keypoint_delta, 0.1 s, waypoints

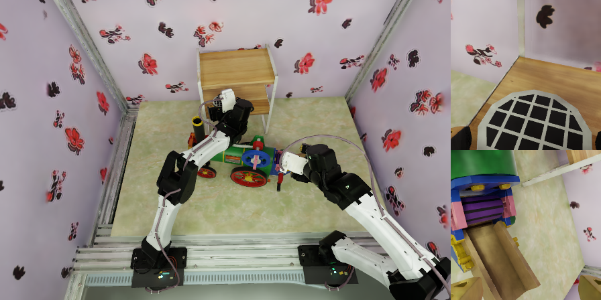R 238 722 409, -14 62 77, 29 -72 64, 60. L -31 741 682, -36 24 90, 93 -1 37, 80. Camera 961, -2 85 53, 100 2 0

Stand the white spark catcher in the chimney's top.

R501500500498504496501498503 L498502499495502498503500502
